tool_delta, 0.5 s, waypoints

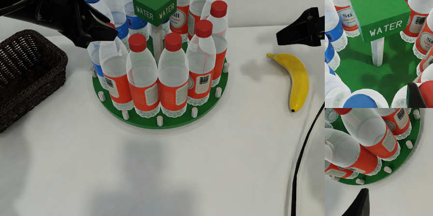R 231 336 359, -53 73 43, 83 34 44, 100. L -115 327 382, 65 68 33, 47 -2 -88, 29. Camera 587, -3 84 54, 100 4 0

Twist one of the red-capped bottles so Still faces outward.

R500500500 L523495485540509470489
